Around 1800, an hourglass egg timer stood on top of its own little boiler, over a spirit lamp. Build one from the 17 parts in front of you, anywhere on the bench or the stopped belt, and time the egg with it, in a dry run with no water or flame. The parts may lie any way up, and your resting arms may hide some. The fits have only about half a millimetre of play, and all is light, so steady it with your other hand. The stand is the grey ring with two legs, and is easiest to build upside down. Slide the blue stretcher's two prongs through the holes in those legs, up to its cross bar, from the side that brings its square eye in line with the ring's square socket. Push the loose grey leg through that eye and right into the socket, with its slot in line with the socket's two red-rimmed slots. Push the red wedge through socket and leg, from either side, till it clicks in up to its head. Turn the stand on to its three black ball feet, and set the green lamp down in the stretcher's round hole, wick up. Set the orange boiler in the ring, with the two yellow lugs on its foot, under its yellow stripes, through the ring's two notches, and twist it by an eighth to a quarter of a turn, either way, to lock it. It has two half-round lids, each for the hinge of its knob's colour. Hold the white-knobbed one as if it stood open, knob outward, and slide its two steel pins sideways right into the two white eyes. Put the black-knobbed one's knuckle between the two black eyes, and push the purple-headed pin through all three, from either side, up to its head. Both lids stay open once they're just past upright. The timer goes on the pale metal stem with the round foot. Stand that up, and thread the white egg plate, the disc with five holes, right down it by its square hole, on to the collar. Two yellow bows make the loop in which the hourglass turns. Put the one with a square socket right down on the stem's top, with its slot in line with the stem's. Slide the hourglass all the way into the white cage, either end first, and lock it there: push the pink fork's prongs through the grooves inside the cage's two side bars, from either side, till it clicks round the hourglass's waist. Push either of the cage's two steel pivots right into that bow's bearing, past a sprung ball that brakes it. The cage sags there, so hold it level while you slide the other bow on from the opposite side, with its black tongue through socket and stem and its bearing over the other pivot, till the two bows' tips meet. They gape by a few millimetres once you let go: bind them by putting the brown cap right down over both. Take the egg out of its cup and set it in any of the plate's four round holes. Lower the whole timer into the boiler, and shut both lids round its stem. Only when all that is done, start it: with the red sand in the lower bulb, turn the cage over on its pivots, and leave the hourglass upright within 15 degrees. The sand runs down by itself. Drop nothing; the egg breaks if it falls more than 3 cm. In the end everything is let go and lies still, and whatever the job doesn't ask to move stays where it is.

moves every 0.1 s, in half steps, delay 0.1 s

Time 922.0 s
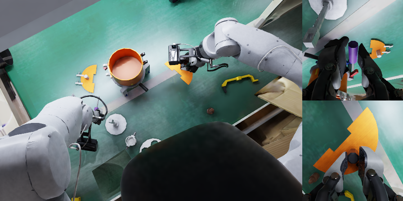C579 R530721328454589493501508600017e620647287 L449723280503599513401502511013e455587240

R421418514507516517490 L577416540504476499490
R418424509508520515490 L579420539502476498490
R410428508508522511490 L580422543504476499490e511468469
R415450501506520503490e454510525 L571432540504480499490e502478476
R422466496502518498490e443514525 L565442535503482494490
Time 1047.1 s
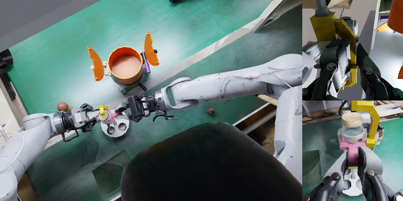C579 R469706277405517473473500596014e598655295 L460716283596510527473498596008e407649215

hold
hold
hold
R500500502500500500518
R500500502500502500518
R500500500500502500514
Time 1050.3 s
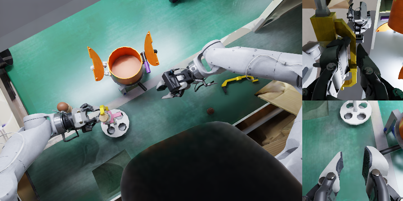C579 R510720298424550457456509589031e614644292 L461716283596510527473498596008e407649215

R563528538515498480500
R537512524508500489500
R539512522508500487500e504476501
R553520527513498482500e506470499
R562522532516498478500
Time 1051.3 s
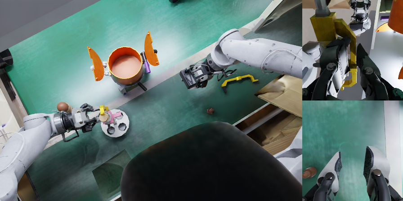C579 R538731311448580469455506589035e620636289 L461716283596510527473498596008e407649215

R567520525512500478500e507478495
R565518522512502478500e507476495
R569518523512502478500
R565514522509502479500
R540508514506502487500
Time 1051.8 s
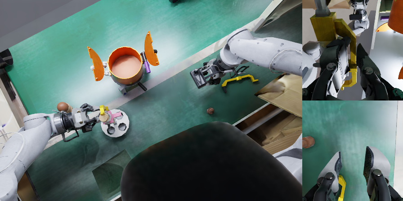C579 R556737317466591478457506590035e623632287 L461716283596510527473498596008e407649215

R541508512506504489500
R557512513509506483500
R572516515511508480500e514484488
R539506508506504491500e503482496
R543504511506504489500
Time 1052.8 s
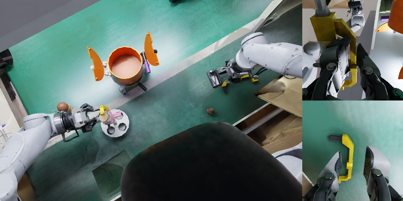C579 R582742323489599493468503595035e629630281 L461716283596510527473498596008e407649215

R534504503505508493500
R526502504505506495500e505492495
R520502503503504496500e502490498
R518500503503504496500
R514500504
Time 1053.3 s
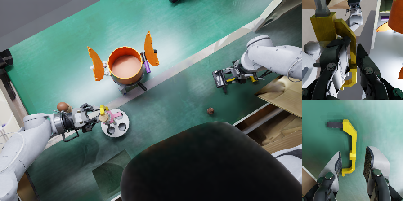C579 R589744323494600497473501596035e631629279 L461716283596510527473498596008e407649215

R512500502502504498500
R514500504
R514500502503504496500
R510500504
Re495492503
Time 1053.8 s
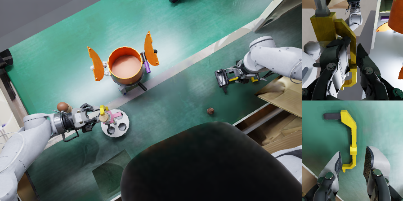C579 R593744324497600499476500597035e633629278 L461716283596510527473498596008e407649215

hold
hold
hold
hold
R493518503500498502500
R491536503
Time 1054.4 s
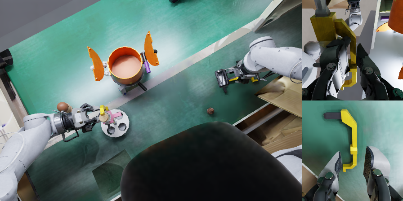C579 R592744324496600499476500597035e632629279 L461716283596510527473498596008e407649215

R496538497
R498530498
R498526500
R500522500
R502518498
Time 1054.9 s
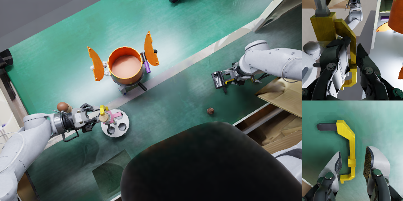C579 R591752324496600499476500597035e627630283 L461716283596510527473498596008e407649215

R500516500
R500510500
R500510500
R500512502
R500512500
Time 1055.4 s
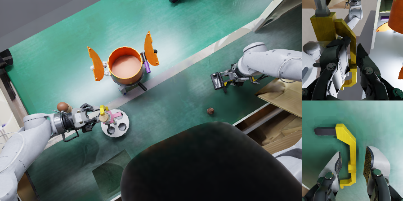C579 R591755324496600499476500597035e626632285 L461716283596510527473498596008e407649215

R500508500500498500464
R500502500500498500464
R500500502500500500477
R500500502500500500492
R500500500500500500492
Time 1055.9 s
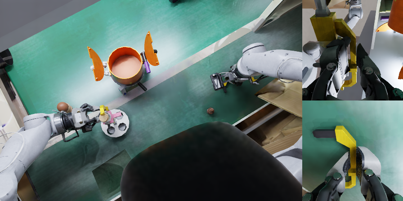C579 R591757324496600499476500597008e625632285 L461716283596510527473498596008e407649215

R500500500500500500492
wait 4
R496470499
R492440497498502500492
R465442492490512498492
R444460485483520495492
R445474487485514494492
R445478487483514493492
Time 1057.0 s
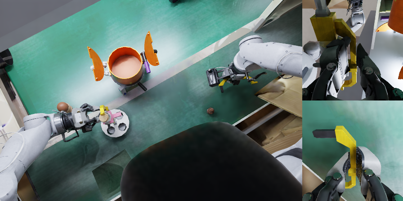C579 R584746321498599490485510598008e623628286 L461716283596510527473498596008e407649215

R442478481479518493492
R451482488485512494492
R454482485485514494492
R447480475479522493492e456504523
R457484487485514496492e469506515
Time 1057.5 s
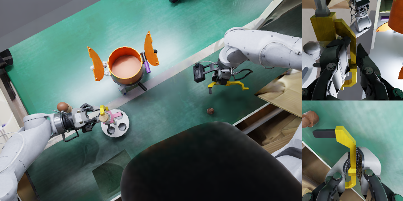C579 R571741315500596472503528596008e612626293 L461716283596510527473498596008e407649215

R456486483483516495492
R450482472477524494492
R440480470475524494492
R444482469475526494492
R446484467475526494492
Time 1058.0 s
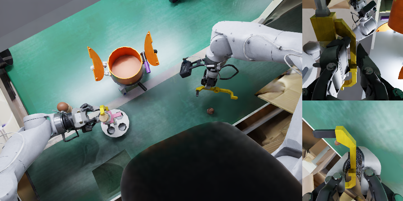C579 R558736308497588453523546586008e602627297 L461716283596510527473498596008e407649215

R451484466473526494492
R451484464473526494492e481524507
R453486464474526496492e487524504
R451486462474528496492
R455486463472528496492
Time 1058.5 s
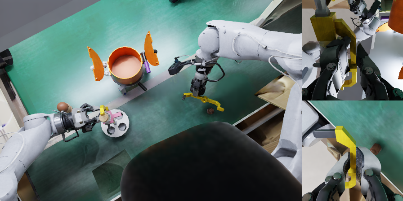C579 R545731299486575435544563563008e596632299 L461716283596510527473498596008e407649215

R455486463472528496492
R455488463472528496492
R455486463474526496492
R455486463474528496492
R453486462472528496492
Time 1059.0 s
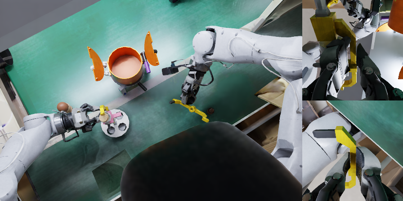C579 R532727290470558424560573533008e594636300 L461716283596510527473498596008e407649215

R453486464473528494492
R453488464473528494492
R453486464472528496492
R453488466472528496492
R452488468473528494492
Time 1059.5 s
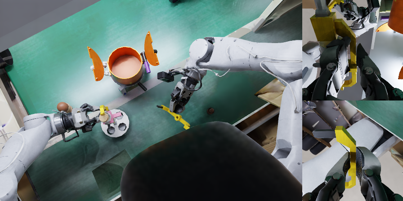C579 R519723281452541423568574497008e595641299 L461716283596510527473498596008e407649215

R452488468471526493492
R452488468471526493492
R452490468471526493492
R452490468471526493492e518534489
R454492470471526493492e518536489
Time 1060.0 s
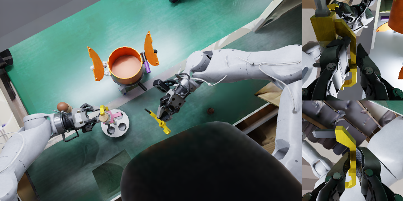C579 R506720274435526428567564463008e596646298 L461716283596510527473498596008e407649215

R454490472470528495492
R454494470471526493492
R454494468471526493492
R456494471471524493492
R456494471469524493492
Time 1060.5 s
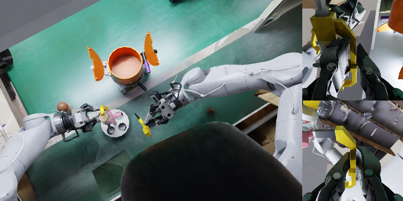C579 R494718268420513442557547433008e598654296 L461716283596510527473498596008e407649215

R456496473469524493492
R456494469471524493492e507540483
R456496469471524493492e507542481
R456494471468526495492
R456496471469524493492
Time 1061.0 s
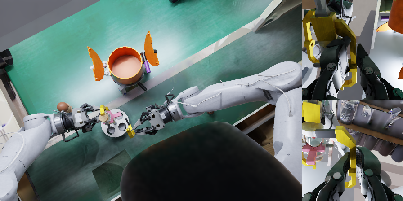C579 R482718262409506460540523411008e599662292 L461716283596510527473498596008e407649215

R458496469473520494492
R471496477482514497492
R477496482490506500492
R476498488
R475498490
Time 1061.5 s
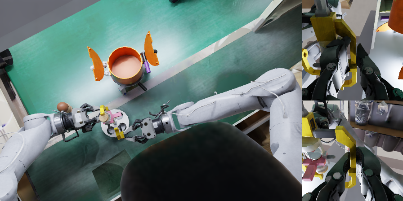C579 R474717257404503472528506404008e597669290 L461716283596510527473498596008e407649215

R481498493
R485498494
R485500496
R485500496498500500492
R485500496e495512493
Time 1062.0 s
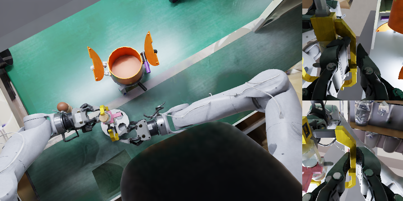C579 R469717256404503472528506404008e593670290 L461716283596510527473498596008e407649215

R488500496e499510494
R496500497
hold
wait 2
R498500502500504500492
R495500503500506500492
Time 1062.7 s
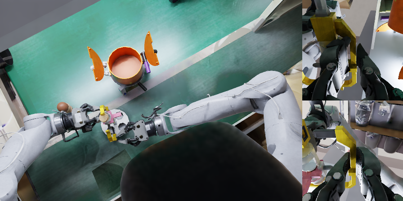C579 R467717256404503472528505404008e592672289 L461716283596510527473498596008e407649215

R495498505
R496498512
R496498515
R495498517
R494496513
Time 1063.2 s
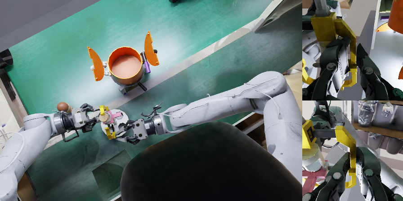C579 R467717258403503474526505404008e592672289 L461716283596510527473498596008e407649215

R494496513
R494498515
R496498514
R495498517
R495498521
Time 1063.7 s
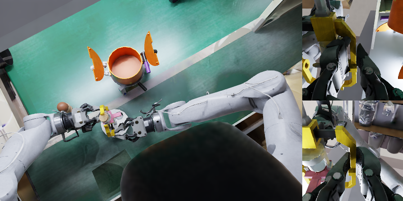C579 R466717260404503473527505404008e591672289 L461716283596510527473498596008e407649215

R492498523
R492498525498504500492
R496498514494500497492
R496498512492500497492
R496498514494500499492
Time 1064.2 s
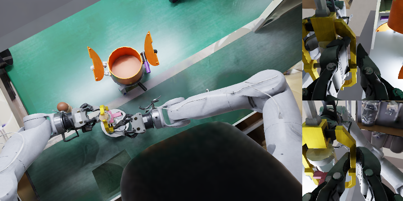C579 R465716263404503474527502404008e591671290 L461716283596510527473498596008e407649215

R495498519
R495500521
R495500519
R496500510
R497500506
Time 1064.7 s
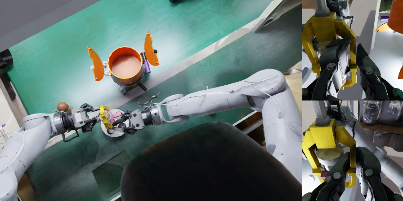C579 R464716266404503473527500404008e590671290 L461716283596510527473498596008e407649215

hold
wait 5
R499500504500502500514
R499500504500502500506
hold
hold
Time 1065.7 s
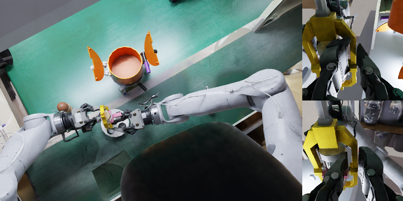C579 R464716267403503474526500403015e590671290 L461716283596510527473498596008e407649215

hold
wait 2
R501500496
R503500494
R503500494
R503502496
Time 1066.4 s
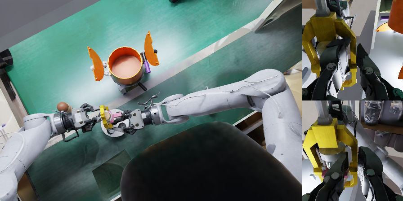C579 R464716267403503474526500403014e590671290 L461716283596510527473498596008e407649215

R501502496
R501502496
hold
R514500500
R526498502
R549498512
R564496518
R570502521506492499500
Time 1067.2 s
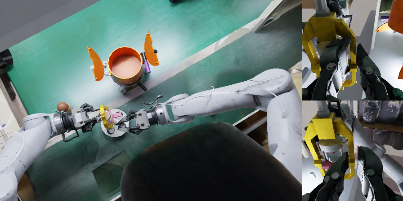C579 R470716267404503474526500404014e595669290 L461716283596510527473498596008e407649215

R568504519514482498500
R554506519521476497500
R540508516525474496500e513476508
R532506513527472498500e505480507
R532504515526472500500
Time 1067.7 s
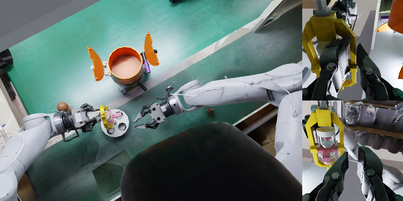C579 R485718268411510455546513412014e602662291 L461716283596510527473498596008e407649215

R532506515529472498500
R531506511529472498500
R531504509526472500500
R531506509526472500500
R531508509528472500500
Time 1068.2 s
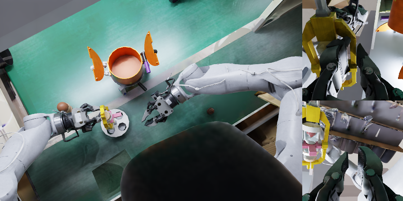C579 R494720270426524438567532433014e601656294 L461716283596510527473498596008e407649215

R531506507528472500500
R531506507528474500506
R531506509530474501506
R531504507530472503507
R531504507528472502500e499482504
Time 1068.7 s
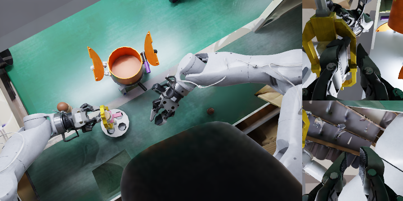C579 R503722272442541430580546462019e599649297 L461716283596510527473498596008e407649215

R531506507528472502505e502484502
R531504507528474504500
R531502509528472504505
R533504507528472502500
R531504509528472504505
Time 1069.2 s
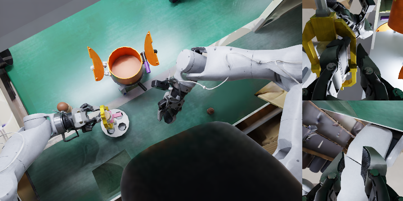C579 R512725273460559430584554496027e599644298 L461716283596510527473498596008e407649215

R533504507526472504500
R535506508526472504505
R533504507526470504500
R533504507525470506505
R533504507525470506500e515486496
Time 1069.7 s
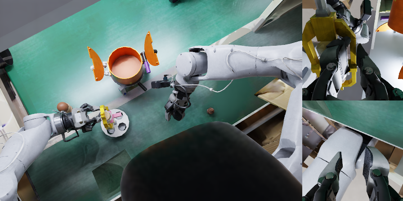C579 R521727275475574437578554532034e600637298 L461716283596510527473498596008e407649215

R535506508524470504505
R531504507523470506500
R533504509523468508505
R535506508521468505500
R535506508521468505505
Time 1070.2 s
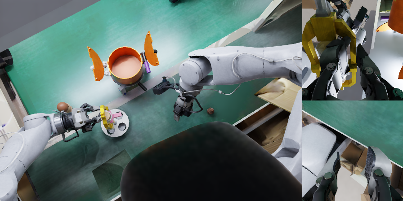C579 R530729278487586450562547563041e603633297 L461716283596510527473498596008e407649215

R535506508519466507500
R535506510519466507505
R535508510519468505500
R531508507517470505500e524500490
R528506504513474506500e524504490
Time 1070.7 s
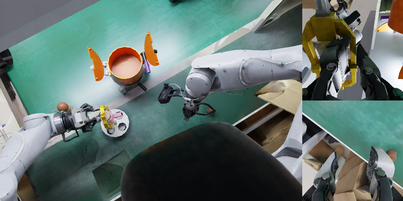C579 R539732280496593464536535586047e606629296 L461716283596510527473498596008e407649215

R520504501509480506500
R512502502506490503500
R510502502504492503500
R512504504506488501500
R514504504506486501500
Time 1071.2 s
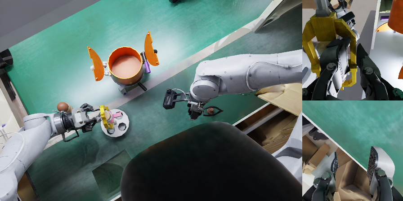C579 R543733281497595470522529593047e610629294 L461716283596510527473498596008e407649215

R512504504506486503500
R514504504508488503500
R510502502506492503500
R504500499
hold
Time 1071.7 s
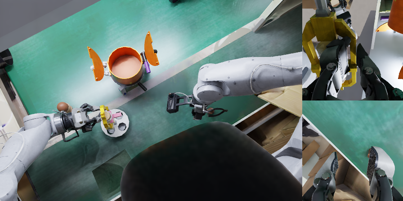C579 R546734282498597475512525596047e612629293 L461716283596510527473498596008e407649215

hold
hold
R515504504506484501500
R529512509514470504500
R537516508513466506500
R539516508513466506500
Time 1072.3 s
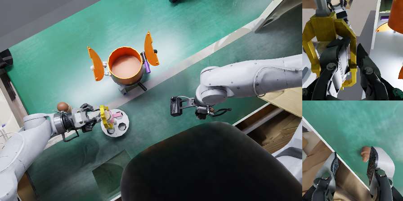C579 R550736284499598481497519598047e614628292 L461716283596510527473498596008e407649215

R541516511514466504500
R541518507514466504500
R539518508512468502500
R536518506508472501500
R527514506508478501500e529514480
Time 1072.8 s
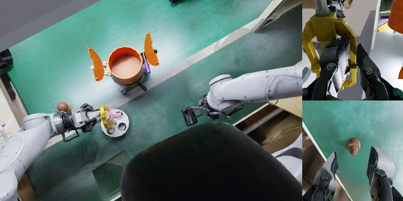C579 R560741287500600493465506593047e621628288 L461716283596510527473498596008e407649215

R524512504506484501500e525516482
R516510501502488500500
R514508500502490500500
R514508502504490501500
R514508502502492498500
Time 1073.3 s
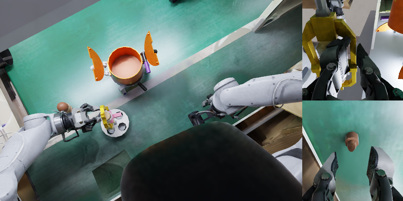C579 R564743288500600498452501588047e626630285 L461716283596510527473498596008e407649215

R514506502502492498500
R512506504504492501500
R508504501
hold
hold
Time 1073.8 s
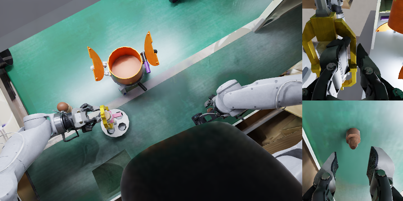C579 R567745288500600500447500585047e627631284 L461716283596510527473498596008e407649215

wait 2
R500520500500494500500
R500536500498490498500
R502538498498492498500
R500530500
R500526500
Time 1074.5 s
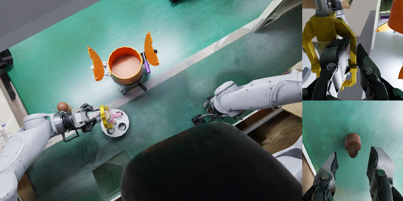C579 R567750288500600500443500582047e624632286 L461716283596510527473498596008e407649215

R500522500
R500518500
R500516502
R500514502
R498514502
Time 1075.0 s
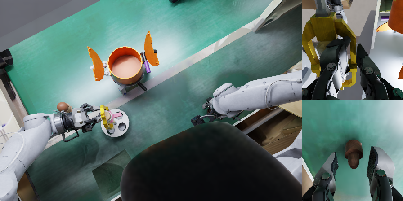C579 R567755288500600500443500582047e621635288 L461716283596510527473498596008e407649215

R498514502
R498508502500498498468
R500502502500498498468
R498500502500500500479e505504497
R500500502500500500489
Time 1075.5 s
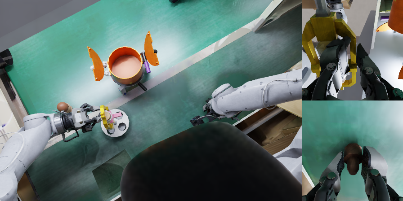C579 R567757288501600500442501581028e620636289 L461716283596510527473498596008e407649215

R500500502500502500489
R500500502502502500489
hold
hold
hold
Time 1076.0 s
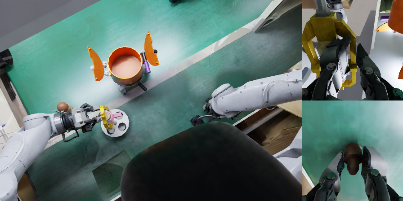C579 R567757288501600500443500582028e620636289 L461716283596510527473498596008e407649215

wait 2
R498472500
R496444499
R462428498500504502490
R432424495500506502490
R412422494502504502490
R408426492502504500490
